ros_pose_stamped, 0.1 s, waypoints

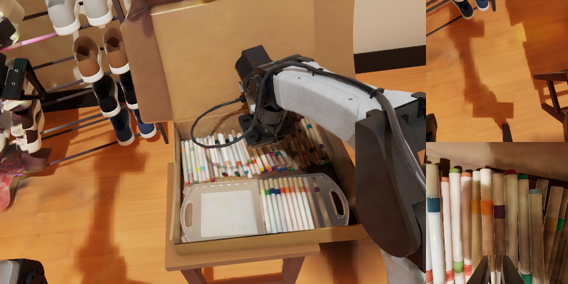R 398 -63 56, 27 11 -96, 43 -90 2, 11. L 279 361 279, 47 3 -88, 4 -100 -1, 98. Camera -35 -98 589, 60 21 -77, 20 -97 -11
right_pose: {position: {x: 0.3976, y: -0.0630, z: 0.0555}, orientation: {x: -0.964, y: -0.221, z: -0.148, w: 0.025}}
right_gripper: {position: 0.0111}
left_pose: {position: {x: 0.2792, y: 0.3609, z: 0.2789}, orientation: {x: -0.970, y: -0.017, z: -0.242, w: 0.009}}
left_gripper: {position: 0.0981}

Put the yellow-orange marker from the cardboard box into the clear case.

right_pose: {position: {x: 0.3953, y: -0.0598, z: 0.0528}, orientation: {x: -0.963, y: -0.226, z: -0.143, w: 0.034}}
right_gripper: {position: 0.0106}
left_pose: {position: {x: 0.2791, y: 0.3609, z: 0.2791}, orientation: {x: -0.970, y: -0.018, z: -0.242, w: 0.009}}
left_gripper: {position: 0.0982}
